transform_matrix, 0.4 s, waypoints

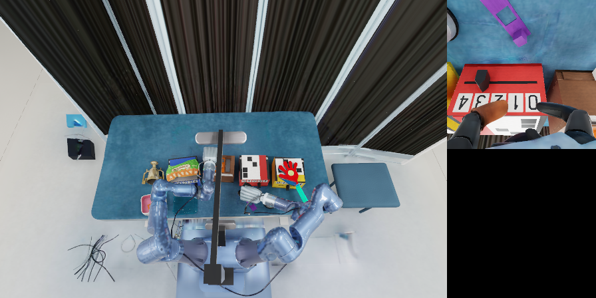R 323 -139 122, 57 -3 -82, 4 100 0, 32, tips 3 100 113, -8 128 135, -13 79 74, -29 84 66, -47 88 59. L 492 33 137, 2 -28 -96, 100 -5 4, 15, tips -3 104 107, 14 122 133, 23 76 91, 36 81 75, 55 88 71. Camera -86 -26 1383, 46 1 -89, -1 -100 -2
right matrix: -0.819 0.040 0.572 0.323 0.030 0.999 -0.027 -0.139 -0.572 -0.005 -0.820 0.122; gripper: 0.032; thumb: 0.003 0.100 0.113; index: -0.008 0.128 0.135; middle: -0.013 0.079 0.074; ring: -0.029 0.084 0.066; little: -0.047 0.088 0.059
left matrix: 0.062 0.998 0.021 0.492 0.960 -0.054 -0.276 0.033 -0.274 0.037 -0.961 0.137; gripper: 0.015; thumb: -0.003 0.104 0.107; index: 0.014 0.122 0.133; middle: 0.023 0.076 0.091; ring: 0.036 0.081 0.075; little: 0.055 0.088 0.071

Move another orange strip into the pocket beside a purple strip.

right gripper: 0.036; thumb: 0.003 0.100 0.112
left matrix: 0.059 0.998 -0.003 0.487 0.959 -0.058 -0.278 0.034 -0.278 0.014 -0.961 0.133; gripper: 0.000; thumb: -0.003 0.104 0.108
